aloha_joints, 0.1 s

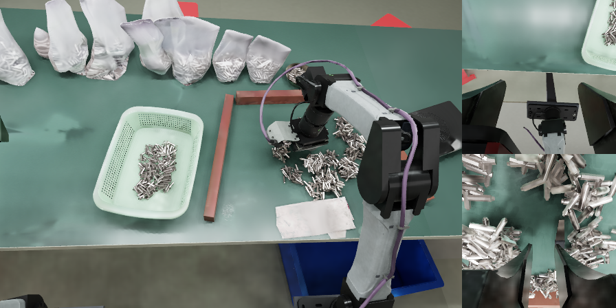R joints 5 126 98 -61 -1 -100, 428 -304 30, 0 2 -100, 97 26 1, 26. L joints 11 85 111 -88 4 10, 271 356 317, 46 2 -89, 1 -100 -1, 87. Camera 2 3 736, 48 -10 -87, -5 -99 9
[0.199, 1.489, 1.932, -1.537, 0.076, 0.168, 1.00, 0.089, 2.207, 1.708, -1.071, -0.025, -1.747, 0.30]

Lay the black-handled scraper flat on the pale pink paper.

[0.199, 1.489, 1.932, -1.537, 0.076, 0.168, 1.00, 0.100, 2.252, 1.737, -1.060, 0.001, -1.764, 0.29]
